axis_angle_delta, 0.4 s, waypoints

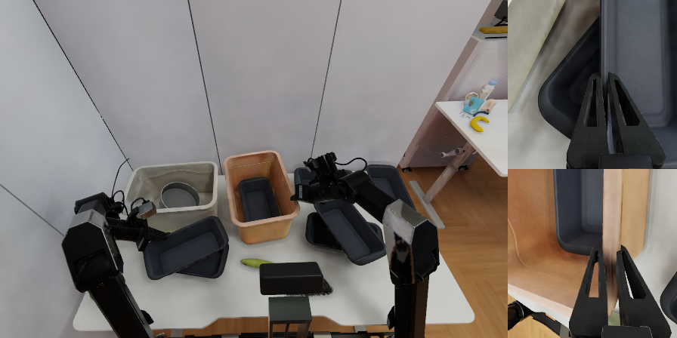R 387 -81 174, 39 52 -76, 14 -85 -50, 12. L 300 347 111, 18 -71 -68, -87 -44 23, 9. Camera -83 43 815, 69 1 -72, -2 -100 -3

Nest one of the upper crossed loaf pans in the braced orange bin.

right gripper: 0.0
left position: -1.1 -0.5 1.7; rotation: 0.40 -0.26 0.88 1.5; gripper: 0.0
